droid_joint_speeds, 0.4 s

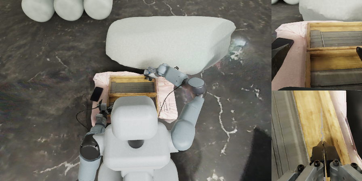R joints 19 60 -81 59 50 -13 -34, 673 -100 285, 31 44 -84, 94 -24 22, 3. L joints 102 -74 -32 -128 -14 14 0, 419 212 385, 95 -14 -27, -14 -99 2, 101. Camera -169 -9 1533, 50 0 -87, -3 -100 -2

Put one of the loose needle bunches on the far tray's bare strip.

[-0.02, 0.02, 0.00, -0.02, 0.00, 0.00, 0.03, 0.82, 0.00, 0.00, 0.00, 0.00, 0.00, 0.00, 0.00, 0.00]
